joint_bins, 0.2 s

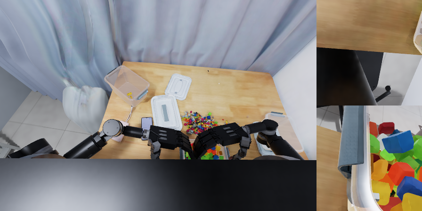R joints 120 -61 -124 -41 125 102 -89, 242 -333 150, -93 37 4, 26 72 -64, 114, tips -36 85 167, 56 206 224, 47 233 199, 41 245 162. L joints 54 89 144 74 79 48 45, 223 -46 164, -92 -40 -4, -32 66 68, 117, tips -32 -93 163, 54 -218 212, 43 -242 185, 34 -255 150. Torso joints 27. Base. Camera 114 1 914, 50 1 -86, 1 -100 0

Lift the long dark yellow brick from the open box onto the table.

127 129 129 124 128 127 131 248 128 128 128 128 128 128 128 128 128 128 128 128 128 127 128 131 130 128 124 244 128 128 128 128 128 128 128 128 128 128 128 128 128 128 128 128
